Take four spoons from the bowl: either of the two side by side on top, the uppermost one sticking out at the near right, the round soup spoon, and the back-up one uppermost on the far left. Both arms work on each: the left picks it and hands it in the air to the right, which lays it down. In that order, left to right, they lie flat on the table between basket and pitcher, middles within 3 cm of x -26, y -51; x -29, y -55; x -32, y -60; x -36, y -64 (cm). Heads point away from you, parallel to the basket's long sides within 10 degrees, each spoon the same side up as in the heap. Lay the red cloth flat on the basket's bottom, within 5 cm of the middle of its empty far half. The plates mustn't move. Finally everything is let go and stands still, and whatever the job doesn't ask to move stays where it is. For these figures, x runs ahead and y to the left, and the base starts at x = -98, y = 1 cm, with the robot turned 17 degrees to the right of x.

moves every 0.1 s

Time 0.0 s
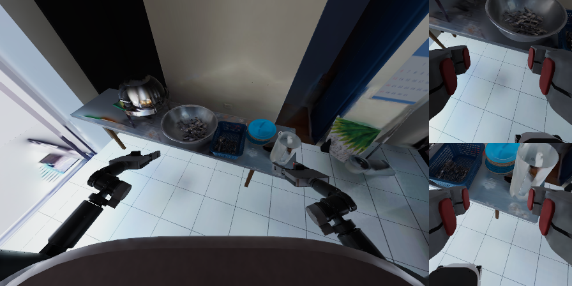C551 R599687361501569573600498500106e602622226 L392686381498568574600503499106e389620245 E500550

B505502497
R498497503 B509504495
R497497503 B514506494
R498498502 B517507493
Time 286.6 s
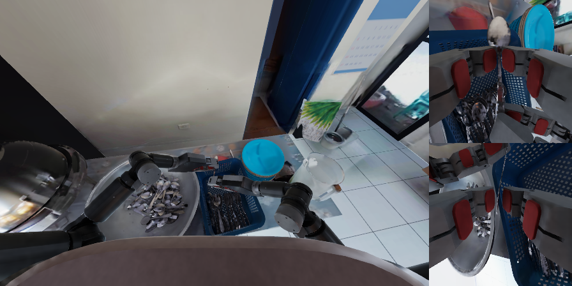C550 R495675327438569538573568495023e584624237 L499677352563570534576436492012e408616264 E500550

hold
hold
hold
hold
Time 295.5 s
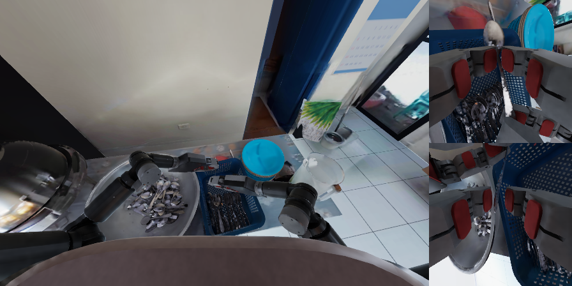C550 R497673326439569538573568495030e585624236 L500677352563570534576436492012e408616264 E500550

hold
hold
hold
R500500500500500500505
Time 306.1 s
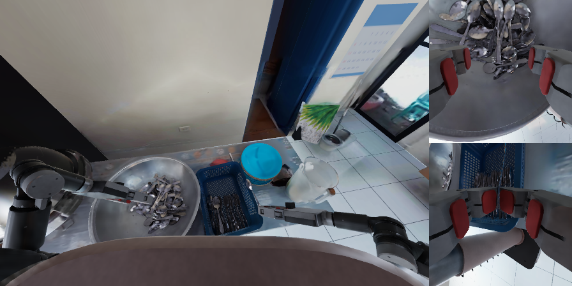C550 R552690300435570530576561521006e653593226 L404683310525596513596476488106e380619248 E500550

R504500497 L494500498e506501503
R503500498 L495500498e508502501
R503501498501499500500e506491507 L496500498
R503501498e507490508 L496500499500500501500
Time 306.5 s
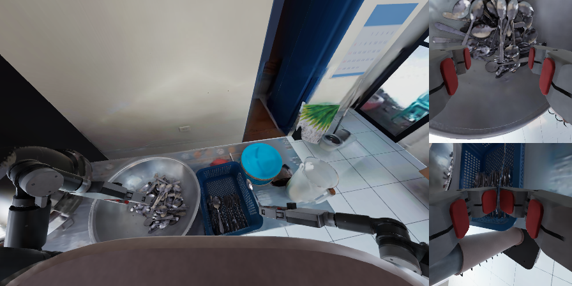C551 R553689300435570530576561522006e655591227 L402683309525596513597477488106e381619248 E500550

R503502496 L496500499
R502500498 L497500498
R502500498 L497500498e509501503
R502500498 L497500499499500501500e511501505
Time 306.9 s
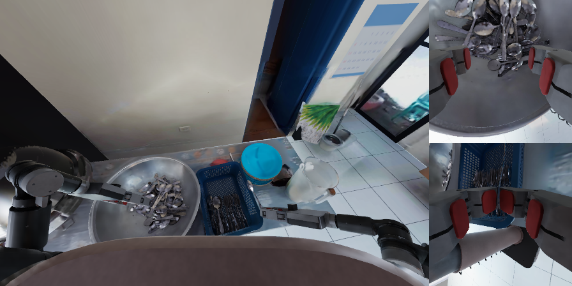C551 R554690299435570530576561522006e656589228 L401683308523596512597478488106e383619248 E500550

R502500499e504493507 L499499500
R502500499500499500500e504493508 L498499500
R502501497 L498499499
L498500499
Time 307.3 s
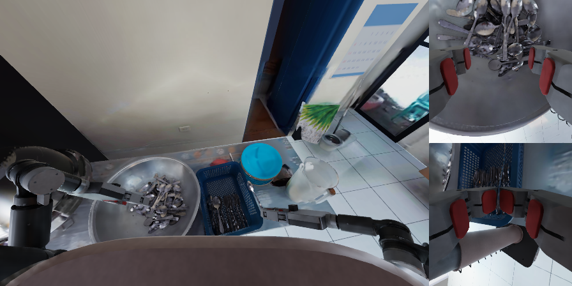C551 R555690298435570529576561523006e657587229 L400683308523597512597478488106e384619249 E500550

R501499500 L498500499e510501503
R502499499 L497499499500501501500e512501504
R502500499 L499499500
R501500499e503494506 L498500500
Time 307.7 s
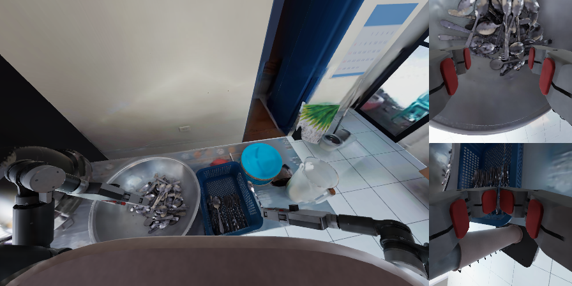C551 R555690298435570529576561522006e657587230 L399683308522597511597479487106e386620250 E500550

R501500499e503494507 L498500499
R502501497500498500500 L498499499e508500503
R502500499 L498499499e510500504
Re500500497
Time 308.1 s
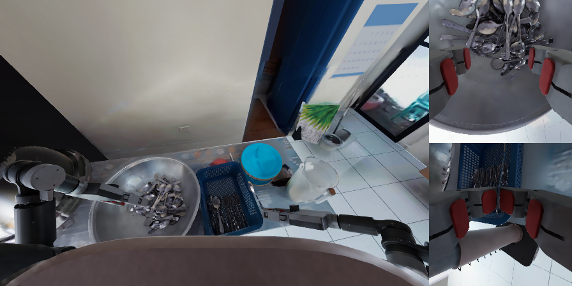C551 R556691298434570528575562523006e659584233 L398684308522597512597479487106e388620250 E500550

Re499503494
hold
hold
hold
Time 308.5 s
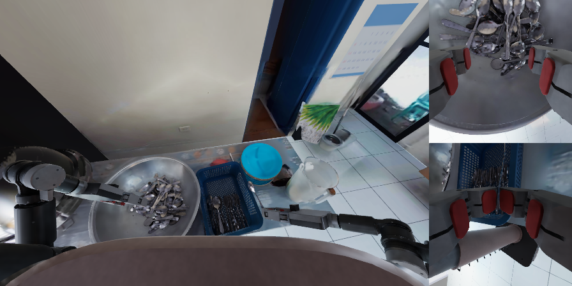C551 R556691298434570528575561524006e658585232 L398684308522597512597479487106e388620250 E500550

hold
hold
hold
hold
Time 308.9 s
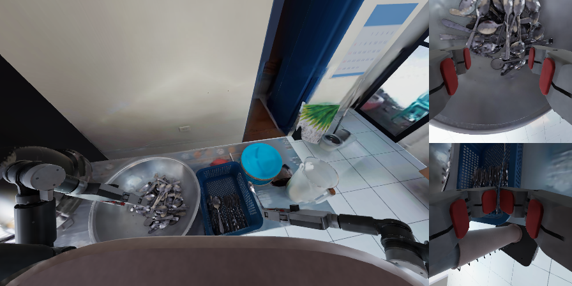C551 R556691298434570528575561524006e658585232 L398684308522597512597479487106e389620250 E500550

B501495500
B501491500
B502486500
B502483500
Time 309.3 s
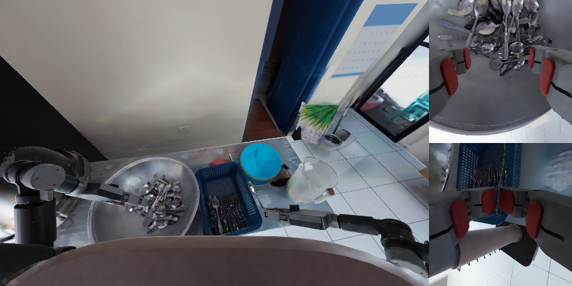C550 R561691300434570528575561524006e663585233 L403683310522597512597479487106e393620252 E500550

B503481500
B503481500
B503481500
B503481500
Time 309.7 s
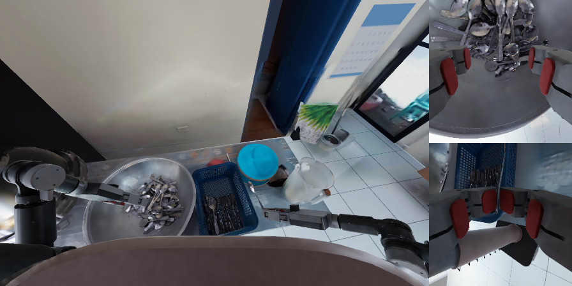C551 R559692298434570528575561524006e662587232 L401685307522597512597479488106e392621249 E500550

B503481501
B503481501
B503481500
B503481500
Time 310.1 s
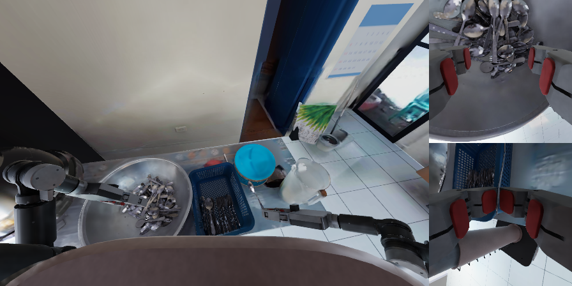C550 R560691299434570528575561524006e662585232 L402683308522597512597479487106e392620251 E500550

B502481501
B502481501
B502482500
B503482500
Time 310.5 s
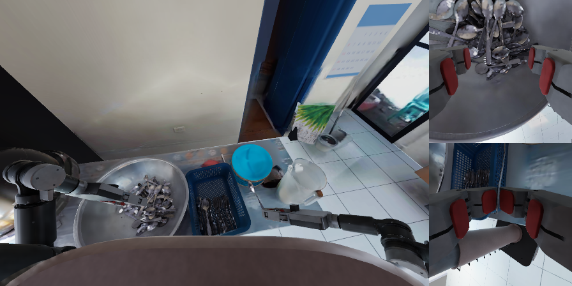C551 R559694294434570528575561524006e661589228 L401687303522597512597479488106e391623245 E500550

B503482500
B503481500
B503481500
B503481501
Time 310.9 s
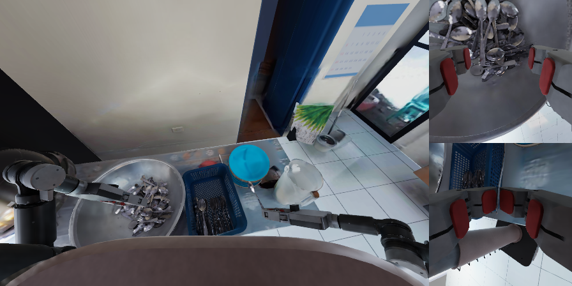C552 R559693294434570528575561524006e662588229 L401686303522597512597479488106e392622245 E500550

B503481501
B503481500
B502481500
B502481501
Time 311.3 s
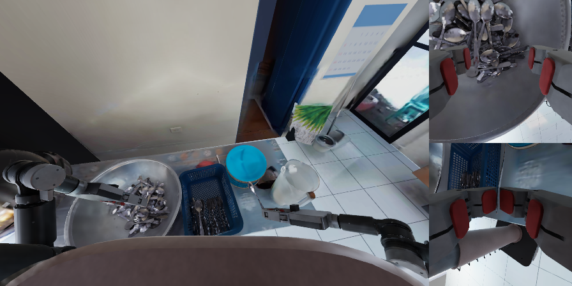C550 R559691299434570528575561524006e662585234 L401683308522597512597479488106e392620250 E500550

B502481501
B502486500
B501491500
hold
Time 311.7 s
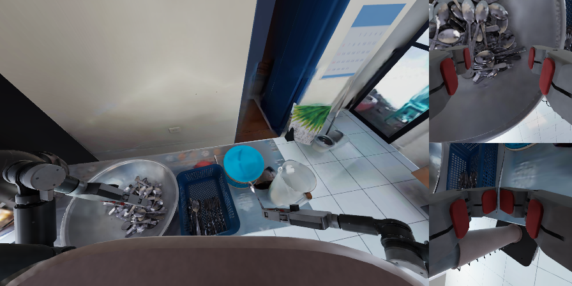C550 R559693300434570528575561524006e662588234 L401686309522597512597479488106e392622251 E500550

hold
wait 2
R503504499 L495502499499500498460
R507509499501500500500 L491505497498500496460
R509511498 L488505497498499496491
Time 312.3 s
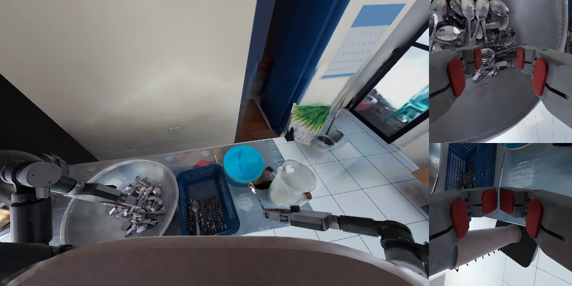C550 R560696300434569529575561524006e662587235 L399688307526596509596475488061e389622251 E500550

R509511498501499499500 L488505497499499495485
R509511498 L488505497499499495500e494496502
R509510499 L488505497498499496505e495496504
R509510499 L489505498498499495500
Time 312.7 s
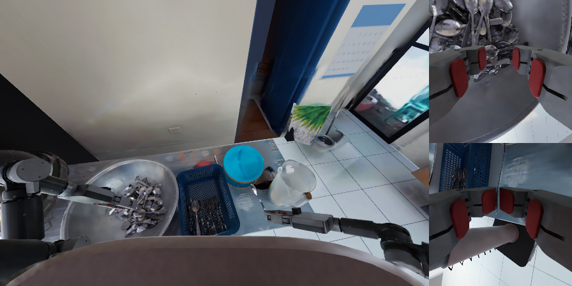C550 R564700299434570528575561526006e662586238 L394690306533594508594468490049e386620252 E500550

R509511499501499499500 L488505497498499495500
R508511499 L487505497498499495505
R508511499 L488505497499500495500
R509510499501499500500 L488505496499500495500
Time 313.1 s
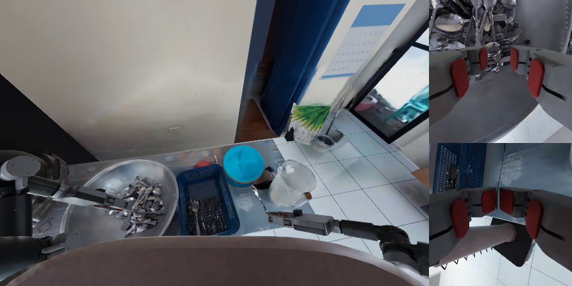C550 R567705298434570528575560527006e662586241 L390692305539592506592461490046e380618252 E500550

R509509499 L489505496498499496505
R508510499500499499500 L488505497498499496500
R507511500 L488505497498500495500
R507510500 L487505497498499495500
